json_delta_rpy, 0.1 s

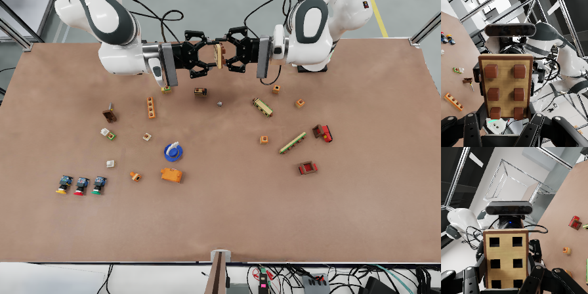R 324 5 420, -13 99 -6, 49 1 -87, 64. L 294 5 403, -9 -99 -6, -48 -1 88, 64. Camera 826 28 928, -33 -2 -94, 0 100 -2

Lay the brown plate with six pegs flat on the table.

{"right": {"grip": 0.32}, "left": {"grip": 0.26}}
